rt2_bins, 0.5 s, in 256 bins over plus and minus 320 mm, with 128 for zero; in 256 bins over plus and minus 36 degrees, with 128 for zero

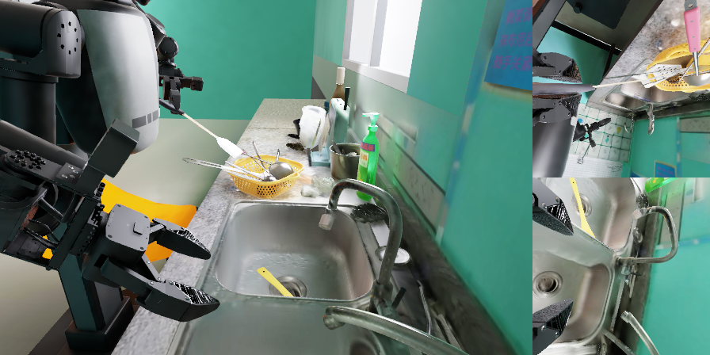R 372 -453 331, 75 30 -59, 36 -93 -2, 92. L 61 276 422, 41 -81 -41, 30 -30 90, 15. Camera 469 -787 625, -9 92 -38, 100 9 0

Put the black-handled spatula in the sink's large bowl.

0 128 128 128 128 128 128 0 147 119 144 178 101 82 255
